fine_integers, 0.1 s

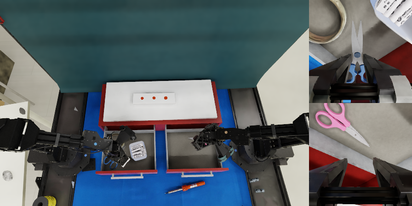R 65 -196 86, 18 20 -96, -64 77 4, 41. L -13 215 83, 0 2 -100, -65 -76 -1, 17. Camera -158 30 1012, 41 0 -91, -2 -100 0
6545,-19585,8560,-9727,27250,1864,4088,-1268,21543,8315,-29316,10900,129,1740

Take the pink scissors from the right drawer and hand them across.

6545,-20098,7448,-10063,27229,1541,4100,-1195,21937,7376,-29181,10850,184,284
